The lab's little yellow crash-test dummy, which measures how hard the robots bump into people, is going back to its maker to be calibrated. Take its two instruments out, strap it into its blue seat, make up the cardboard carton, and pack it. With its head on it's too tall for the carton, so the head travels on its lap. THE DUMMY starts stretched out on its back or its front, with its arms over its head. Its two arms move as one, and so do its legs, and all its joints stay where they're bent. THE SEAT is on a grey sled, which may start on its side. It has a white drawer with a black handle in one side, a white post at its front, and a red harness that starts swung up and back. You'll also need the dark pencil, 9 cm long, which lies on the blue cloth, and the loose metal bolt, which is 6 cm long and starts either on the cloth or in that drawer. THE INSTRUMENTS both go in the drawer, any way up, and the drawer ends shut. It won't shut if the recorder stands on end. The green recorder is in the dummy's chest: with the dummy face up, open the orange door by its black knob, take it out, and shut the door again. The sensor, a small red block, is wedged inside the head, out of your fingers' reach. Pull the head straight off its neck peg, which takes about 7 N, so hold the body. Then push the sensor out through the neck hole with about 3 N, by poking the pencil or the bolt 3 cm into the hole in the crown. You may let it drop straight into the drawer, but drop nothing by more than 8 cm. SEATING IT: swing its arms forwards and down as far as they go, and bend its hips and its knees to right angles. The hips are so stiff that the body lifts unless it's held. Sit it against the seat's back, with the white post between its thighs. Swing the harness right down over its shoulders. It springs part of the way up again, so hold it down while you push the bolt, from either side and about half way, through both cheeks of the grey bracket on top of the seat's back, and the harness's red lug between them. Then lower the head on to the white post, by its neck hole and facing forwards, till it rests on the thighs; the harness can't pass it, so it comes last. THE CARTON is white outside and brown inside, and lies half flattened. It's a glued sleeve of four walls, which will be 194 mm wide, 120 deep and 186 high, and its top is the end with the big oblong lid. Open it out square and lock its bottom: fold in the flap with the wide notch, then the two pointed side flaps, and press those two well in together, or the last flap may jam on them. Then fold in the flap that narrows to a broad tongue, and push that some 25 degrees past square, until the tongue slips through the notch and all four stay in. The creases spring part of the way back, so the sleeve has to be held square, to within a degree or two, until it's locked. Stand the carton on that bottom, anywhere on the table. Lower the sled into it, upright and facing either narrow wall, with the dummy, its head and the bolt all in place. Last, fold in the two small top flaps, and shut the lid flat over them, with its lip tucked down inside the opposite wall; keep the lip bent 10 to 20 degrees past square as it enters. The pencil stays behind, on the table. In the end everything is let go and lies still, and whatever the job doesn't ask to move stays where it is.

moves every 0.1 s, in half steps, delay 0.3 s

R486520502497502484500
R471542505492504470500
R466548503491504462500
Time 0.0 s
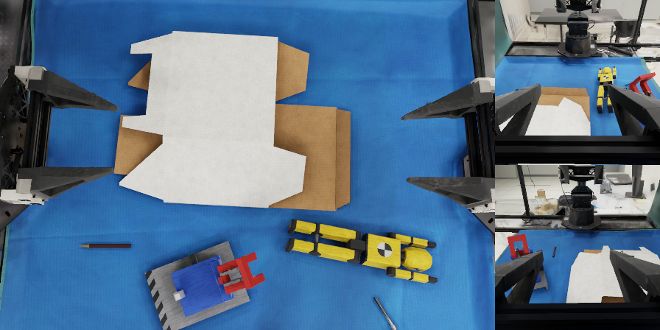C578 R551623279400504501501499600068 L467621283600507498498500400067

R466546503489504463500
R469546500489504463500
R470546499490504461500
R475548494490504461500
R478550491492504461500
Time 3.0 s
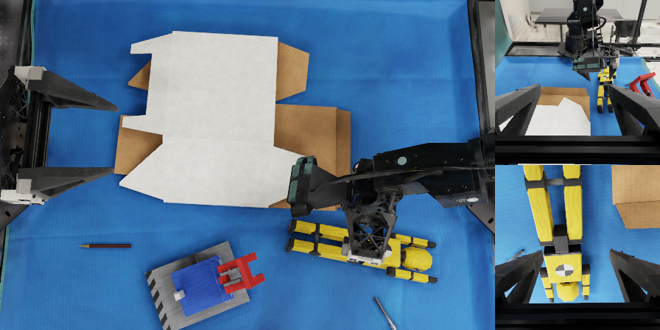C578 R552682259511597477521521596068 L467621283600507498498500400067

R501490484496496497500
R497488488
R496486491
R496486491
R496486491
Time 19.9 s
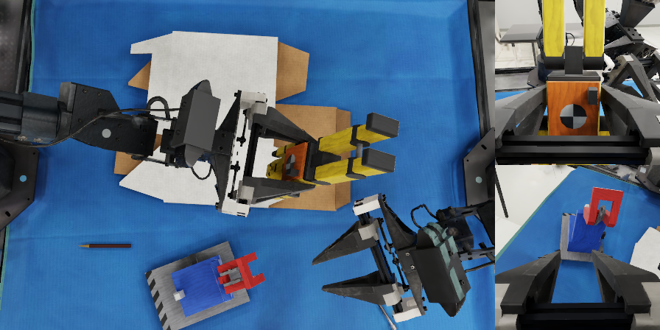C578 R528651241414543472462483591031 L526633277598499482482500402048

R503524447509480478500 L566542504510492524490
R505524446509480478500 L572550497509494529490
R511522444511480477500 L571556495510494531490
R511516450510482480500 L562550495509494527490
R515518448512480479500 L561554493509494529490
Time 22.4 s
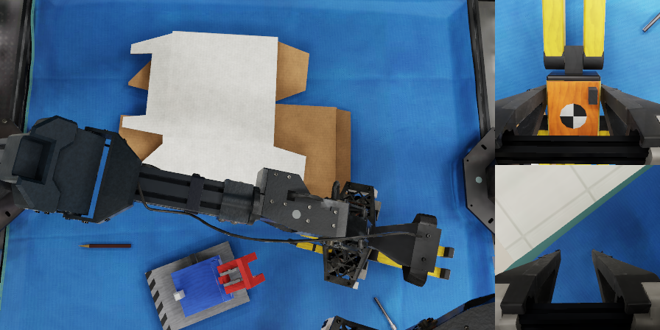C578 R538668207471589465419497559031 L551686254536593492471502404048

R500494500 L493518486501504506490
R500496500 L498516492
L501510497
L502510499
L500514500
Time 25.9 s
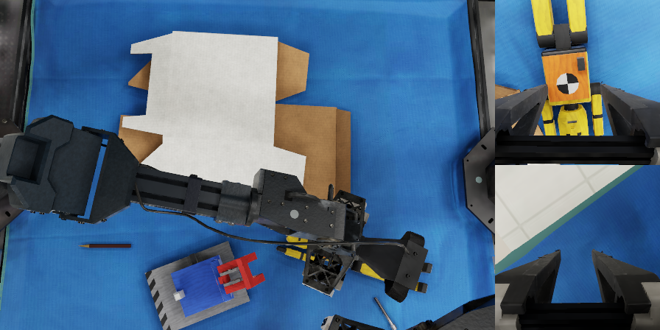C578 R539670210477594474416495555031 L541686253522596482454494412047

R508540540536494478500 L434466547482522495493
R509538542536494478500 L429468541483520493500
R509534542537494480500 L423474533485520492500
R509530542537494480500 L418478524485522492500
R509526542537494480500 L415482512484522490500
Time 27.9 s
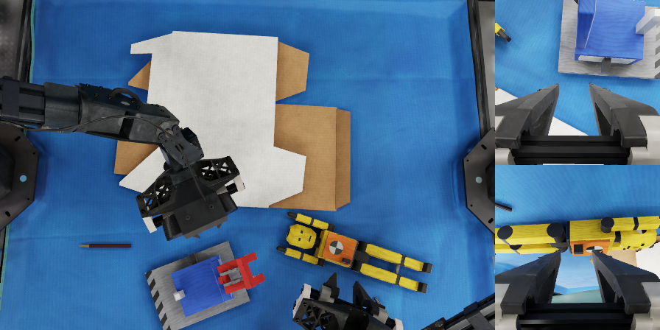C578 R544682239518581556407496536031 L489677259522579443408497460030

R505502506513496494500 L472512487497502499500
R506502504513496494500 L472512489497502499500
R506502504513496494500 L471514490497504499500
R506502504513496494500 L472514489
R505502502509498496500 L479512493
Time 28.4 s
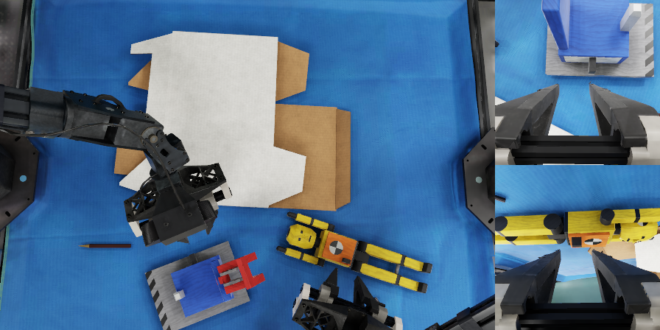C578 R545681241519576562406496534031 L485678257524578442407502463030

R504504500506498495500 L481512493
R504504500505498496500 L485510496
R504504498505498497500 L485510496
R504504500 L485512496
L485512496
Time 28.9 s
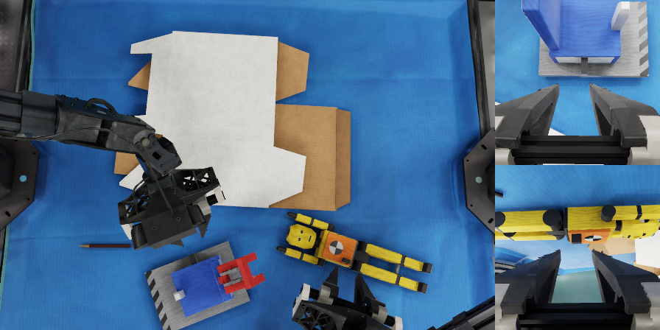C578 R545681242520574564406497533031 L483679256525577442407503465030

L489508496
L492506497
L495504498
L497504499
hold
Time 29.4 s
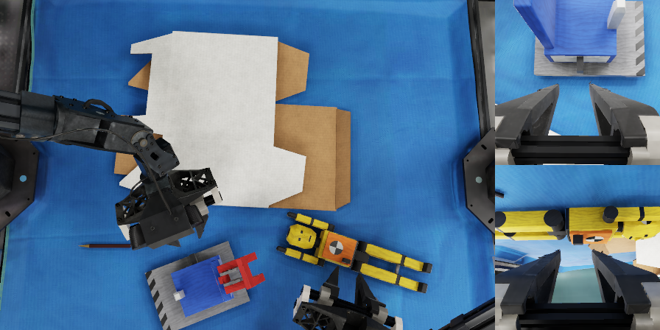C578 R545681242521572566406497533031 L482680255524577441407502464030

hold
R501512511502496499500 L503516488496502500500
R502520519502494499500 L504528476493502499500
R503522521504494498500 L504526476494502501500
R505520520 L505522478
R504516518 L505520482496500500500
R504514518 L506518484
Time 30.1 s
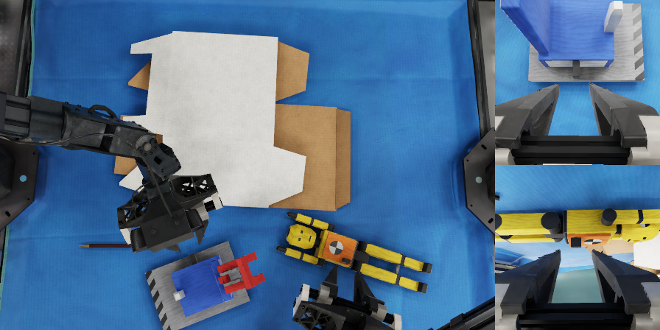C578 R545683243519572567405496531031 L482682253523575439406501466030

R504512518 L506516486
R502510514 L506510490
R505510515 L505510491
R507512519 L506510490
R506514522 L506512490
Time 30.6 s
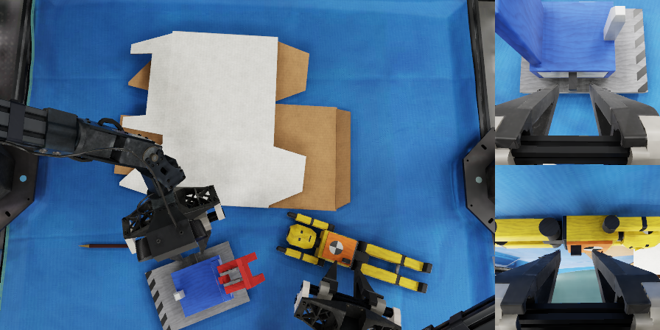C578 R546685244517572568404496529031 L483687249523574437406500466030

R504512518 L507508492
R502508517 L509502496
R502504513 L508498498
R502502513 L508498498
R503504512 L506498499
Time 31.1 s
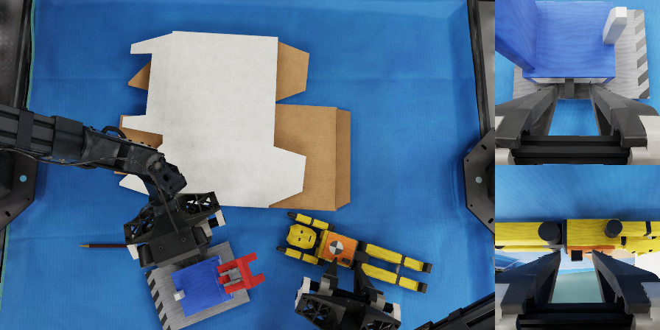C578 R546687245518571568404497528031 L483689247522574437406499466030

R503504512 L506498499
R502502508 L507498501
R502500504 L505498502
R501500502
hold
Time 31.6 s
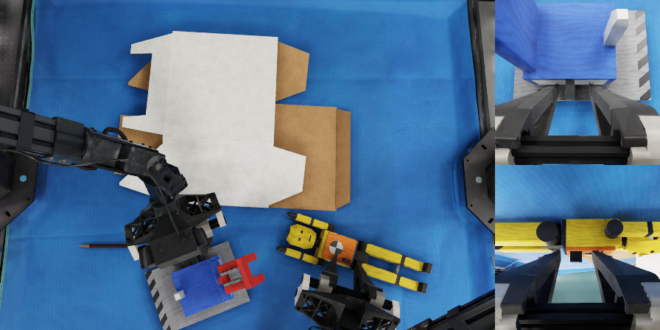C578 R546687247518571568404497529031 L483689247523574437406500466030

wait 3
R498498501500500500470 L500500500498500501470
R500498500500498500470 L499500498498500501470
R501500497500498500483 L500500500498500501484
R500500500500498500490 L498500501498500501493
R499500498500498500490 L498500501500500500493
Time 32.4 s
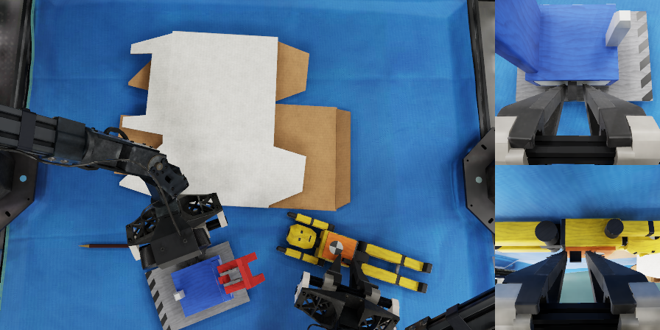C578 R546687247519571568404497529012 L484689247522574437406500466008

R500498500500500500490 L500500500500498500493
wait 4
R501496502485500505490 L495502509
R501490502469498510490 L491506518
R501486502458498514490 L488504530
R501484502453500514490 L485504538
R502486504453502514490 L482504542
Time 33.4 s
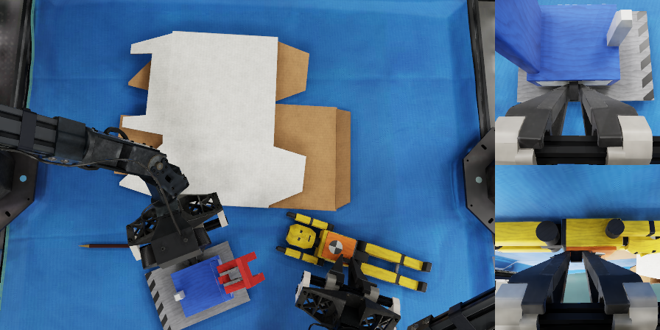C578 R547687248516575564404497528012 L484689247523573436406500466007

R502488504453502514490 L481504544
R501488502453500514490 L483506544
R503488501453500514490 L483506544
R503490501453500514490 L483504544
R504492500453500514490 L482506546
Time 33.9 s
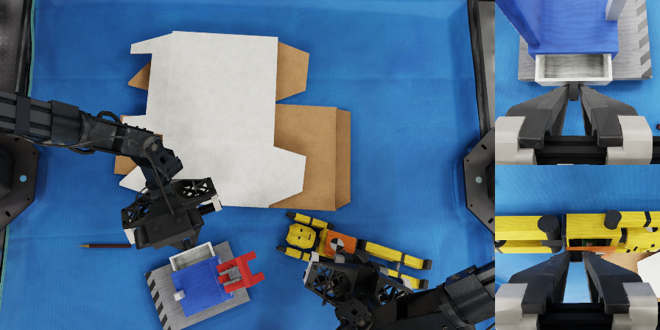C578 R547684249509592539404497528012 L481689254523573436406500466007

R503494501453500514490 L487506533
R503494501453502514490 L492504520
R504496500453502514490 L495504513
R503498501453502514490 L495506509
R504500500452504512490 L494506510
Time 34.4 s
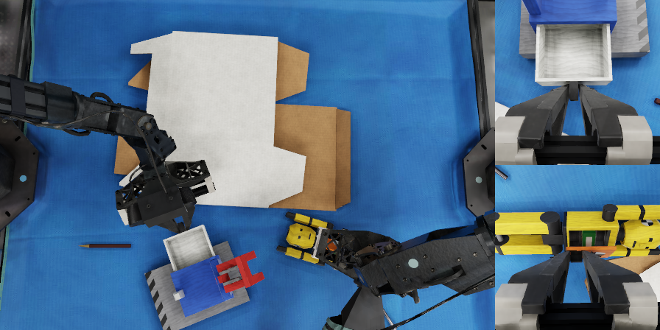C578 R548682252499600506404497528012 L479689260523573436406500466007

R504500503454504511490 L494506512
R503502505454506511490 L495504509
R503504507454506511490 L498504505
R505506506453506509490 L498504505
R503506507453506509490 L498504505
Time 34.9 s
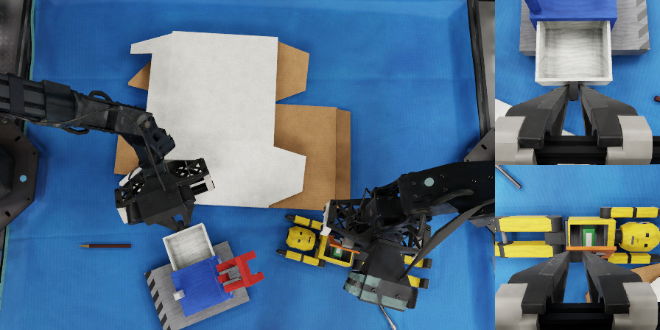C578 R549680254488594469404496526012 L479689261523573436406500466007

R505508506455506508490 L497504504
R504508505454506507490 L498504505
R503508501468504502490 L498504505
R504510500467504500490 L498504505
R504510500462502505490 L498504505
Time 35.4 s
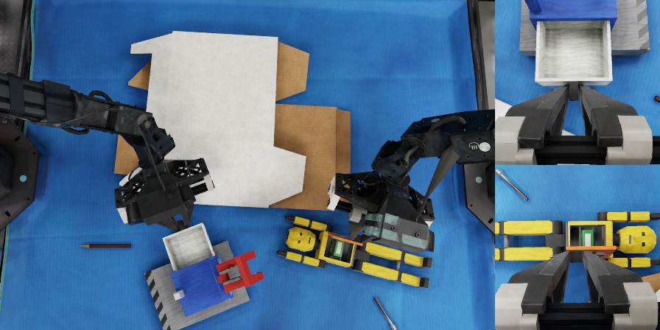C578 R550680257479578441404495527012 L479689261523573436406500466007

R504510503470504501490 L498504505
R502510499483504497490 L498504505
R501508493491502495490 L498504505
R501508493494502496490 L497504504
R504508494496502495490 L498502505
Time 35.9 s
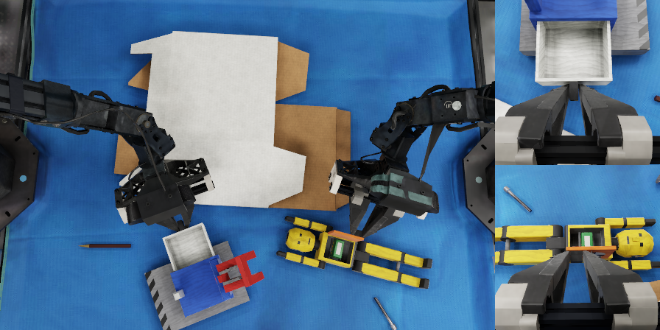C578 R550680258475564428404495529012 L479689261523573436406500466007

R502508495 L498502505
R503508496 L498504505
R503508496 L498504505
R503508496 L500502504
R503510496 L498504505
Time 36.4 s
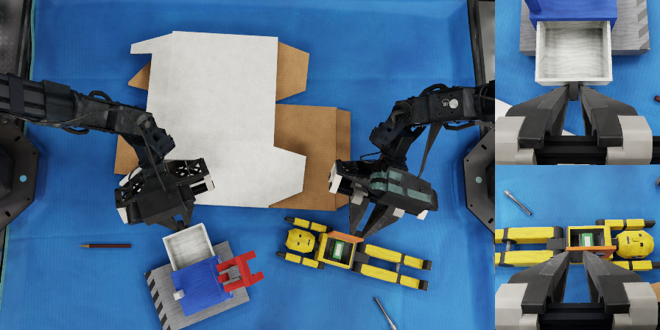C578 R550680258475563426404496529012 L478689261523573436406500466007

R503508496 L498504505
R503508496498502496514 L497504504501500502517
R503508496498500496514 L497504504501502502517
R503508496498500496511 L499502503499500503513
R500502496 L500500496
L502498495
L502498495
L504496494
L505496496
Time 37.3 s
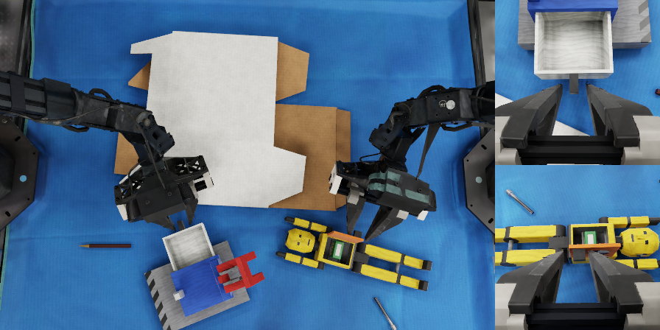C578 R551682257476563426404498529024 L478690262522574437406499466023

L504498498
R504486518 L496480515
R509472533 L491458533502498499500
R499466534514500498500 L495448545506490499500
R484464526530498494500 L503450552510480502500
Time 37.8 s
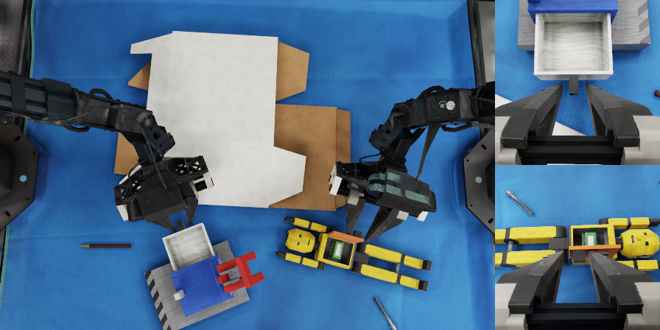C578 R551682257477563426404499529024 L478690262522574436406498466023

R474464510541492493500 L504456549513474505500
R470464503544488494500 L503458547514472506500
R467464500544490494500 L501460548515472504500
R463464498544492494500 L499460549515472504500
R463466491544492494500 L496462551515470504500
